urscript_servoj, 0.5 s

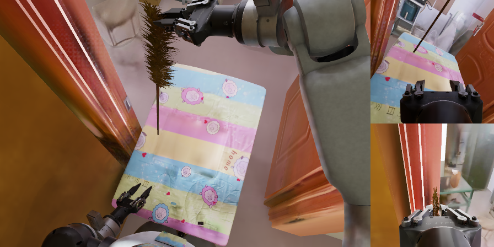R joints 88 76 -100 62 127 -33 -58, 464 143 898, 13 90 -42, 99 -14 0, 16. L joints 149 -84 -38 -141 -35 2 13, 228 176 242, 87 -25 -42, -1 -87 49, 55. Camera 108 -29 1329, 35 12 -93, 32 -95 0
servoj([1.5301, 1.3336, -1.7396, 1.0871, 2.2181, -0.5701, -1.0192]) # right
rq_move(214) # right
servoj([2.5989, -1.4742, -0.6565, -2.4544, -0.6118, 0.0399, 0.2272]) # left
rq_move(117) # left

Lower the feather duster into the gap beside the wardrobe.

servoj([1.6337, 1.3228, -1.7016, 1.2701, 2.3498, -0.5614, -0.8744]) # right
rq_move(255) # right
rq_move(115) # left
